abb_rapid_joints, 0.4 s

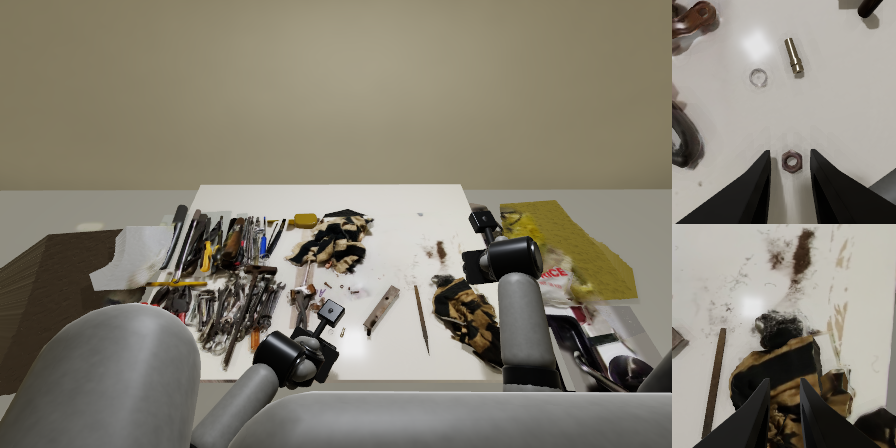R joints 17 1 3 -124 -42 70 -45, 511 -233 141, 53 8 -84, 14 -99 0, 18. L joints 23 33 -24 -120 1 53 -8, 369 94 23, 38 -26 -89, -56 -83 1, 25. Torso joints 327. Base. Camera 64 61 738, 70 1 -71, 1 -100 0
T_ROB_R: MoveAbsJ [17.3,0.6,2.9,-124.3,-41.8,69.8,-44.7], vmax, fine, tool0;
T_ROB_R: g_MoveTo 18.5;
T_ROB_L: MoveAbsJ [23.1,33.0,-24.3,-120.2,1.0,53.1,-7.6], vmax, fine, tool0;
T_ROB_L: g_MoveTo 25.0;
Set_torso [326.7];
Set_base [0.0,0.0,0.0];

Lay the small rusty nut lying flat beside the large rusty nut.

T_ROB_R: g_MoveTo 19.4;
T_ROB_L: MoveAbsJ [23.1,33.5,-24.2,-124.0,1.5,56.3,-7.5], vmax, fine, tool0;
T_ROB_L: g_MoveTo 26.4;
Set_base [-0.3,0.0,0.0];
